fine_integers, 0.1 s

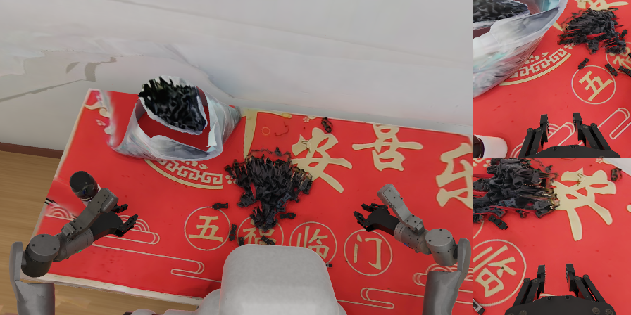R 390 -280 129, 57 52 -64, 69 -72 3, 27. L 305 358 236, 63 -46 -63, -63 -78 -5, 34. Camera -38 57 1239, 46 3 -89, 6 -100 0
38969,-28013,12887,-24099,-9890,-11480,2730,30490,35792,23577,24699,-9045,12118,3405

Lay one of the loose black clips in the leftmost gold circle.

34075,-25355,9855,-22134,-13338,-9659,2602,32967,30851,19150,23706,-11078,10917,3285
